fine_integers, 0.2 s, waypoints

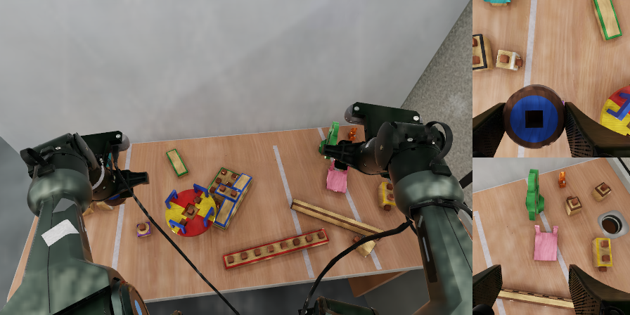R 273 -251 199, 49 -18 -85, -34 -94 0, 59. L 274 259 156, 31 7 -95, 13 -99 -3, 51. Camera -31 33 657, 59 -6 -80, -10 -100 0
27341,-25073,19876,28905,-4986,8183,5941,27362,25915,15642,-30433,-1837,-4889,5104

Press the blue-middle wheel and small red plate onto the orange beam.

27335,-25071,19859,28907,-4970,8205,5991,25655,18943,18116,-30652,3988,-5131,960
